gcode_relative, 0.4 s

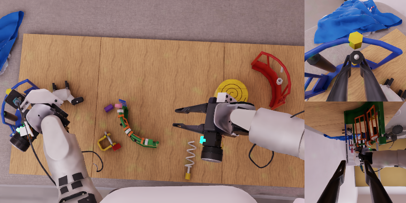R 262 -36 163, 14 80 -58, -98 21 6, 27. L 326 321 103, 52 66 -53, 79 -61 1, 14. Camera 141 26 1058, 18 0 -98, -3 -100 0

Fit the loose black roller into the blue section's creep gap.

T1 G91 G1 X0.0 Y0.0 Z0.0 A0.0 B0.0 C0.0 S27.7
T2 G91 G1 X-0.2 Y-0.3 Z-4.3 A-0.8 B0.5 C0.0 S0.0
